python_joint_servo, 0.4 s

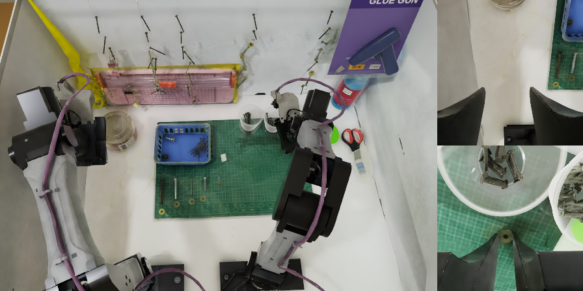R joints -21 106 64 -28 -18 -38, 357 -256 20, 41 16 -90, 34 -94 -1, 16. L joints 21 78 77 -65 10 19, 269 236 207, 46 -1 -89, -1 -100 1, 51. Camera -26 -32 920, 40 -3 -92, -5 -100 1
right.servo_j([-0.369, 1.851, 1.114, -0.482, -0.309, -0.663])
right.gripper.move(0.016)
left.servo_j([0.375, 1.354, 1.351, -1.127, 0.176, 0.340])
left.gripper.move(0.051)

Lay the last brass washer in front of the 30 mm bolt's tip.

right.servo_j([-0.308, 1.703, 1.045, -0.519, -0.284, -0.595])
right.gripper.move(0.009)
